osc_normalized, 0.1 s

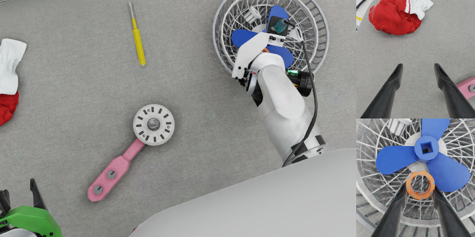R 366 -196 48, 53 -28 -80, -51 -86 -3, 30. L 260 261 132, 82 5 -57, 7 -100 0, 41. Camera 159 37 797, 19 -6 -98, -32 -95 0

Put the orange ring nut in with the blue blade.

[-0.001, 0.002, -0.017, 0.000, 0.000, 0.000, 1.00, 0.000, 0.000, 0.000, 0.000, 0.000, 0.000, -1.00]
